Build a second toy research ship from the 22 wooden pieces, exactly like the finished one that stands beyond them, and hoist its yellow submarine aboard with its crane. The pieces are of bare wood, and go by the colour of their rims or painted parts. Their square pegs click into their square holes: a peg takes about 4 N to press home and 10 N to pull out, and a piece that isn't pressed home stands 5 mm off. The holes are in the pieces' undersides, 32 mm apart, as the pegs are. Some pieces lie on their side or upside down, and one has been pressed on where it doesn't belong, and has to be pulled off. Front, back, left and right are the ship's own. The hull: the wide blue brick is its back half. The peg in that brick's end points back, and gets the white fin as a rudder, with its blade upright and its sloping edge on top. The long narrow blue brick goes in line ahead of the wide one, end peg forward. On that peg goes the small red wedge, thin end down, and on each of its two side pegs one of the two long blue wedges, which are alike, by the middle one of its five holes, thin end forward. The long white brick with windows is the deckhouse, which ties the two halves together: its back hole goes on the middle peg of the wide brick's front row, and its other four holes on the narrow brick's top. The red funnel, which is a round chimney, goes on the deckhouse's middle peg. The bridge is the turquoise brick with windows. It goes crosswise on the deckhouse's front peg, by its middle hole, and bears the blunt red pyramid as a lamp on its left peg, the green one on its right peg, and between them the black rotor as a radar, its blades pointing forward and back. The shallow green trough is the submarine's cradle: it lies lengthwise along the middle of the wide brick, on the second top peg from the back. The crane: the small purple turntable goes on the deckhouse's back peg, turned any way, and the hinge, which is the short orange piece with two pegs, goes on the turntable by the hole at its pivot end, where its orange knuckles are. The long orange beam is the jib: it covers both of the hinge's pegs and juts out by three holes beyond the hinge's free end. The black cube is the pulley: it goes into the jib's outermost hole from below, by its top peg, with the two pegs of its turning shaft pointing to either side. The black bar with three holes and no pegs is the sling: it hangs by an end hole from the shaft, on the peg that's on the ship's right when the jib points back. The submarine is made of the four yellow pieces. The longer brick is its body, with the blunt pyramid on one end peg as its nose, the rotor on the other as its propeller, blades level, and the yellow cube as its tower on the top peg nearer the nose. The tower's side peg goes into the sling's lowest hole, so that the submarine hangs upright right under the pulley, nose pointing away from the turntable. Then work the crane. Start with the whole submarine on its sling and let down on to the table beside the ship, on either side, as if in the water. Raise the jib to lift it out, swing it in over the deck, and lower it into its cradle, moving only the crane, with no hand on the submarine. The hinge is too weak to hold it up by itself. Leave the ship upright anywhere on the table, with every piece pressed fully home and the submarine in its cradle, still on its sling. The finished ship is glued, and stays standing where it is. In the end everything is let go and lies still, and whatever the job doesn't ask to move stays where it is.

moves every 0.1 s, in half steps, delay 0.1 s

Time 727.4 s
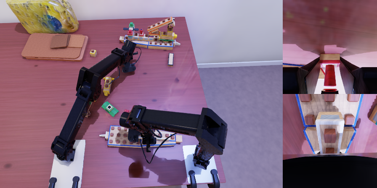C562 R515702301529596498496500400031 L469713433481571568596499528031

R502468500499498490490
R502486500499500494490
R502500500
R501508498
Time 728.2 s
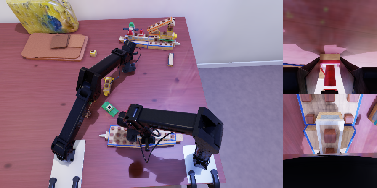C562 R514701301533595498496500400031 L469713433481571568596499528031

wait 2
R500498500500500498490
R498500500
R500502500
hold
R500502500
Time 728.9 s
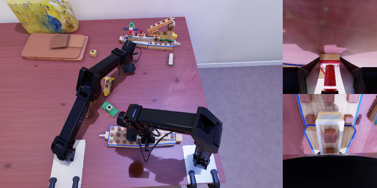C562 R514701301533594498496499400031 L469713433481571568596499528031

R500504500
R500508500
R498510500
R498512500
R496516501
R494522500
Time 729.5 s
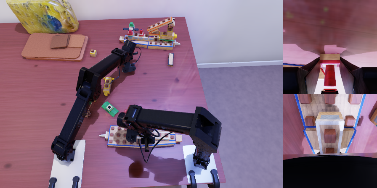C562 R514703301534594498496499400031 L469713433481571568596499528031

R490526501500502502490
R488530501
R486534501
R486530501500500506490
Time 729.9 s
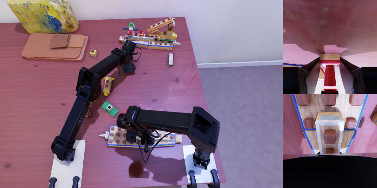C562 R514705301535594498496500400031 L469713433481571568596499528031

R486526501500500506490
R488516503
R492506502501500504490
R497502503
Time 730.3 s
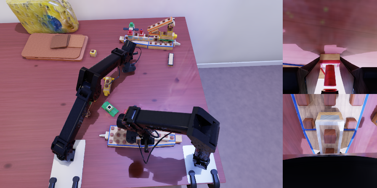C562 R514704301535594499496500400031 L469713433481571568596499528031

R500496502500500500490
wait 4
R500498502500500500518
R500498500500498500518
R498500500500498502515
R498504500
R498504500
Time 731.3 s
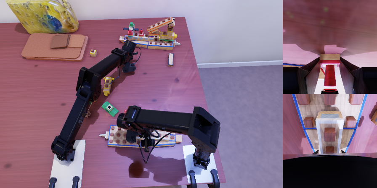C562 R514704301534594499495500400048 L469713433481571568596499528031

hold
hold
R492476500500502500500 L500470500
R483450498 L500440498
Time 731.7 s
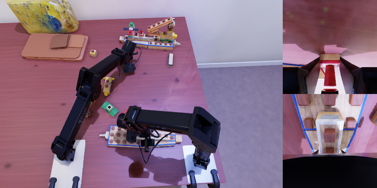C562 R514703301534594499496500400048 L468712433480571567596500528031

R499448504503512503500 L518444475500508500490
R522460507505522505500 L538468453500514500490
R530466511508528508500 L553492441498516500490
R534470512508526508500 L559502440498516500490
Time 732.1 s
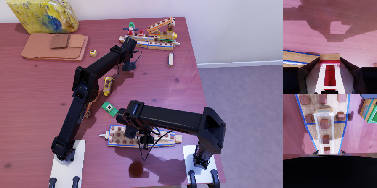C562 R514695303530595499488503401048 L472703427483571569597500524031

R539474515508526508500 L556498443500514498490
R542474518509526510500 L552498444501514498490
R528484512506518507500 L536500462501510498490
R526484512506518507500 L538500464501510498490
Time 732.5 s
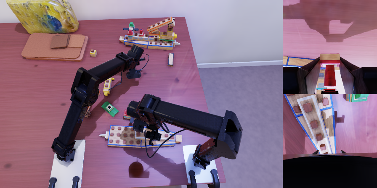C562 R522689305523597500472507404048 L483703415490571570599500514031

R533480514506522507500 L540502455500510500490
R540474519509526510500 L551500442500512500490
R528484512506518507500 L539498457500508498490
R528484512506516507500 L533498461501508498490
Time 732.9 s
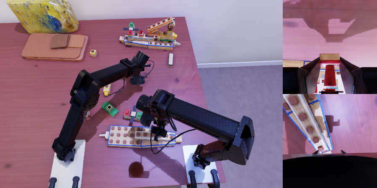C562 R528685308517598502459509409048 L491703406495571570600500507031

R533480516508520508500 L536500454500508500490
R538474519509524510500 L551502442500512500490
R528482512506518507500 L539500457500510500490
R528484512506518507500 L531500461500508500490
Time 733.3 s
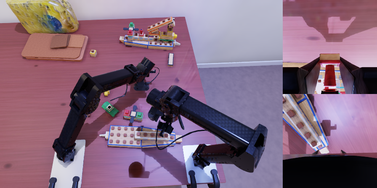C562 R534681311512599505448510415048 L499703396500571570600500500031

R533480514508520508500 L534500454500508500490
R537474517509524510500 L549500440500512498490
R526482512506516507500 L539500457500510498490
R526482514506516507500 L533500461500508498490
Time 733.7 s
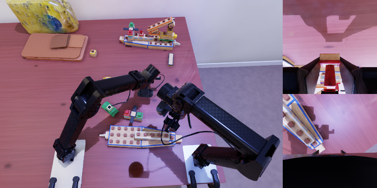C562 R540677313508599508437511423048 L506703387505571570600500494031

R532478519509518510500 L538500453500508500490
R536472520509522512500 L550500438500512500490
R524480513506514509500 L536502454500510500490
R521482511506514509500 L529502460500508500490
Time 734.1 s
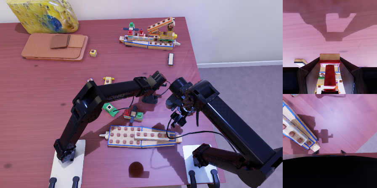C562 R547673316505599512428512432048 L513703378510571570599499487031

R529478515507518511500 L534500456500508500490
R536472520509522512500 L549500440500512500490
R522480513507514511500 L536500454500508500490
R522480513507514511500 L531498459500506500490
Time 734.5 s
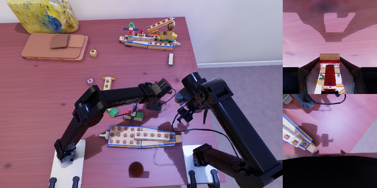C562 R553669319501599516419510442048 L521704369515571569598499480031

R529476515507518513500 L534498454500508500490
R534472520509520512500 L547498441500512500490
R520482514506512509500 L536500456500510500490
R506492507503504505500 L527508468500508500490
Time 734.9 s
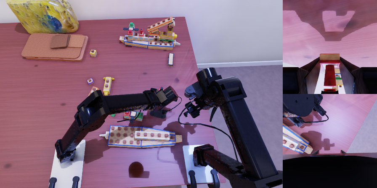C562 R559665322498598520413508452048 L528703359519571568596499474031

R499496502 L524518473500508502490
R497496503 L529522468499508502490
R497496503 L524520471499508502490
R497498503 L511522487
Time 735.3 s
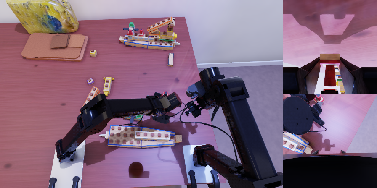C562 R559665322497598520412507452048 L532705354522571567595499469031

R497498503 L505526495
R497498505 L500530498
R499498504 L500522498
L501520498
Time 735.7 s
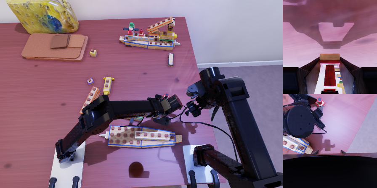C562 R559665322496598521412507452048 L533708354523571567595499469031

L501522498
L500526498
L500526498
L500520498
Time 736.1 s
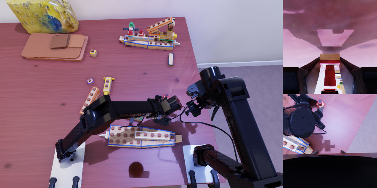C562 R559665322496598521412507452048 L533710354523571567595499469031

L499514496
L500510498
L501508496
L499508496
L500510498
L500508498
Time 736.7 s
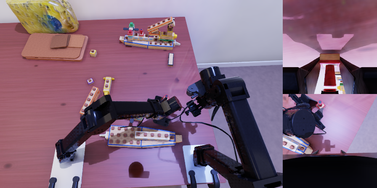C562 R559665322496598521412507452048 L533711354523571567595499469031

L500506498
hold
hold
L500502500500500500520
L500502500500500500520
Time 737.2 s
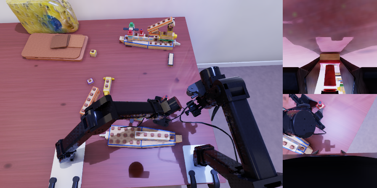C562 R559665322496598521412507452048 L533712354522571567595499469033

L500500500500500500516
hold
hold
hold
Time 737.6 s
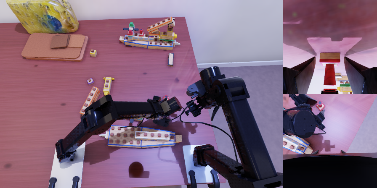C562 R559665322496598521412507452048 L533712354522571567595499469049

hold
L493480481
L484460463
L464448462500496498500
L448448474501490498500
L438460483502488500500
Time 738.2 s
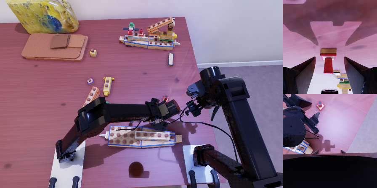C562 R559665322496598521412507452048 L527705347521572567595500470049

R492510508500494498513 L436466483502490500500
R484520518498488499513 L432464484501490498500
R481526523495484497506 L433464488501490498500
R477530531495480497500 L431464489501490498500
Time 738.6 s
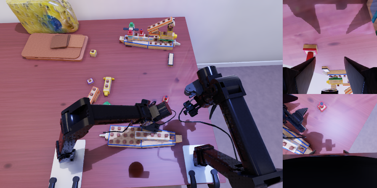C562 R557668325496598519415507447061 L514700343518571568597500474049

R471536534495476495500 L429464489500490500500
R468538537495474495500 L431464489500488500500
R468538537495474495500 L431466489501488498500
R470540536495474495500 L427466488501490498500
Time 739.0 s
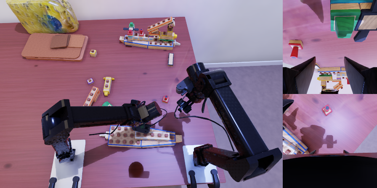C562 R551675332496599514425506434061 L502694340514572568598500480049

R471540534495474495500 L429466487502490500500
R470538536495474495500 L429464487502490500500
R470538536493474496500 L427466488500490500500
R470538536495474497500 L429466487502490500500
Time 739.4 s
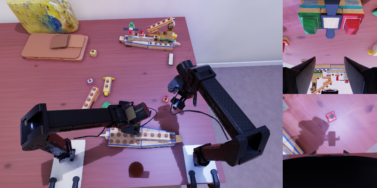C562 R545682339497600509437505423061 L488688337511572569599500485049

R470538535495472497500 L429468487502490500500
R468538535495472497500 L426468486500490500500
R468538535493474496500 L426466486500488500500
R469536533493474496500 L429468487502488500500
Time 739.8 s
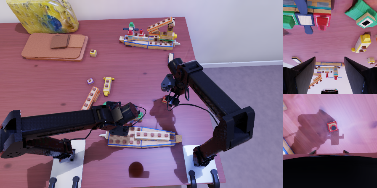C562 R540690346498600505450504413061 L475682334507571570599500490049

R472534530493476496500 L435472488502490500500
R477530524495480497500 L444476489500492500500
R482524519495484497500 L454478491500494500500
R488518511495488497500 L466484494
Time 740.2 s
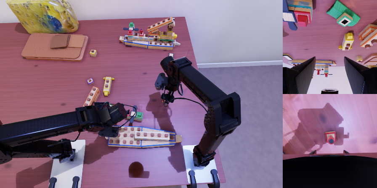C562 R535695352499600502462502408061 L465678332504571570600500494049

R493520506497492497500 L472488495502496500500
R496522501498494499500 L476488496
R496522501498494499500 L477488498502496500500
R498520500495494497500 L479488497
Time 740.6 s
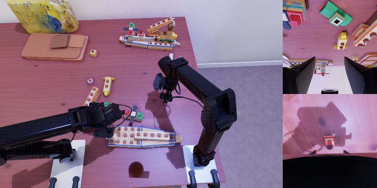C562 R534698353499600502466502406061 L461677331503571570600500495049

R498520499495494497500 L479488497502496500500
R498518499497496497500 L481488499
R498518499498496499500 L481488499501494498500
R500516498 L483490498
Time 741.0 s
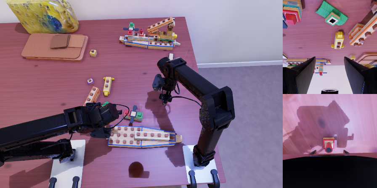C562 R533700354500600501468501405061 L459675330502571570600500497049

R499510496 L490492501
R499506496 L494494501
R501506496 L494494501
R501506496 L494494501
R501506496 L494494501
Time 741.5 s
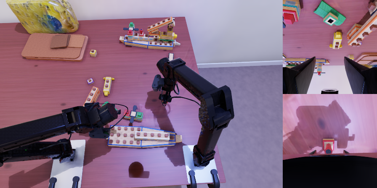C562 R533701354500600501469501405061 L458675330502571570600500497049

R501504496 L496496501
R501502496
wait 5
R500518500
R500532500
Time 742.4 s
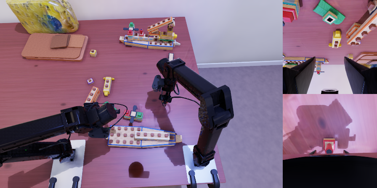C562 R533703353501600499469500405061 L457674330502571571600499498049

R498530500
R497524505
R497522505
R497520505
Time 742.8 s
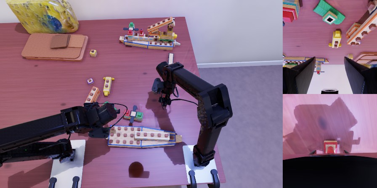C562 R533708353501600499469499405061 L457674330502571571600499498049

R497516505
R499514504
R499514504
R499514504
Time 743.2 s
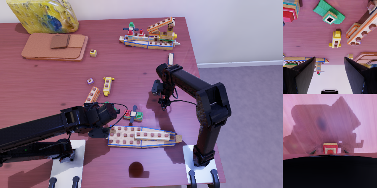C562 R533711353501600499469499405061 L457674330502571571600499498049

R499514502
R499508502
R499504504
R499500504502500500460
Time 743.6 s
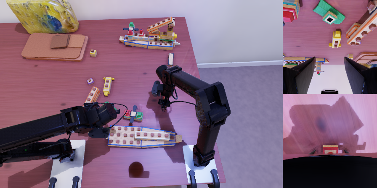C562 R533713353501600499469500405061 L457674330502571571600499498049

R499500502500500500460
R500500502500500500460
R499500502500500500469
R499500502502500500470
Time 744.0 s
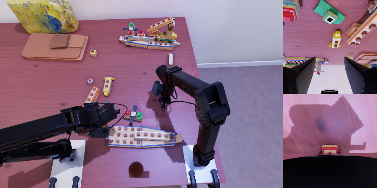C562 R533713353501600499469500405031 L457674330502571571600499498049

R500500502502500500470
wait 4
R500470500
R500440498
R491436471498494500490
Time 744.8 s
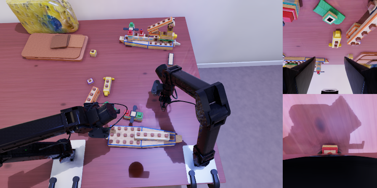C562 R533708354501600501470501405031 L457674330502571571600499498049

R483454442496492499490
R477466427496490499490
R486478454
R485482456498496500490
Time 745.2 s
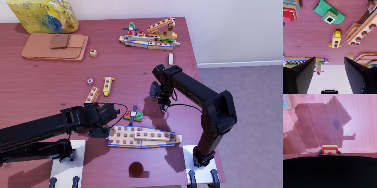C562 R529701344501600501476501403031 L457674330502571571600499498049

R479482443498494500490
R474476428498492500490
R483484451
R485484450498498500490
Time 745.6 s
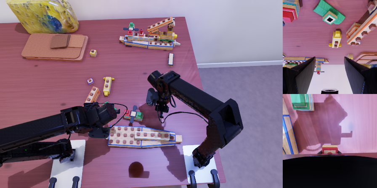C562 R525697334501600501481501402031 L457674330502571571600499498049

R480480439498494500490
R474476428498492500490
R483484451
R485484450498498500490
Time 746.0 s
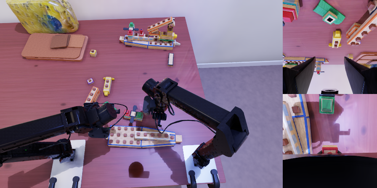C562 R521694323501600501486501401031 L457674330502571571600499498049

R481480441498496500490
R477476427498492500490
R485484450
R486486454496498501490
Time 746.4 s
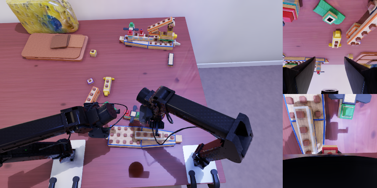C562 R517691312501600501492501400031 L457674330502571571600499498049

R486486454498498500490
R483482451498496500490
R488484460
R490486468498500500490
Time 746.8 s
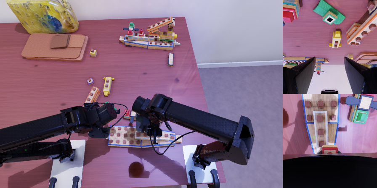C562 R514689304501600501495501400031 L457674330502571571600499498049

R495490479
R497502488
R499510494
R499514494499500502490
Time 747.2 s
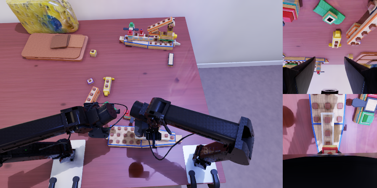C562 R514689302502600500495501400031 L457674330502571571600499498049

R497512495
R495512495
R495512495499498502490
R497508495
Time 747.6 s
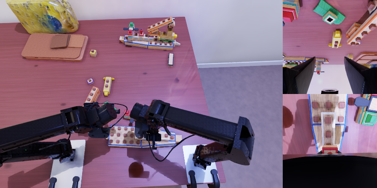C562 R514692302501600501496501400031 L457674330502571571600499498049

R497504497
R497500497
R497498497
R499498496
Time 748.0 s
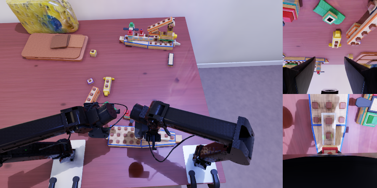C562 R513692301501600501496501400031 L457674330502571571600499498049

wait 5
R500500500
R500504502
R500506502
R500508500
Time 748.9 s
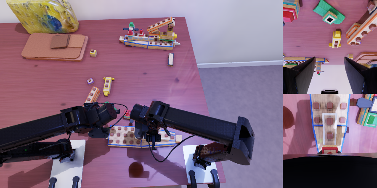C562 R513693301500600500496500400031 L457674330502571571600499498049

R500510500
R500510500
R500510500
R498512500
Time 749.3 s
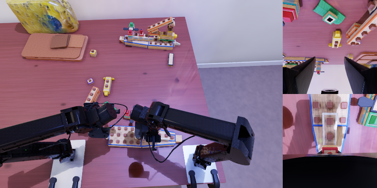C562 R514694301500600500496500400031 L457674330502571571600499498049

R500514500
R500516498
R504520499499500496490
R508522498499500494490
